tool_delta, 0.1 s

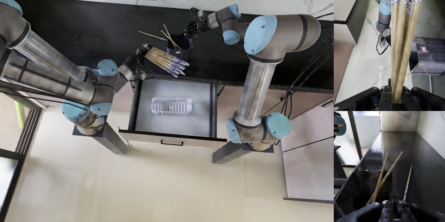R 110 934 847, -82 57 2, 3 0 100, 4. L -72 837 671, 59 2 80, 3 100 -5, 8. Camera 1054, 2 93 36, 100 -2 0

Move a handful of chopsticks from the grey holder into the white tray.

R500500500500500500496 L510505503503492500492
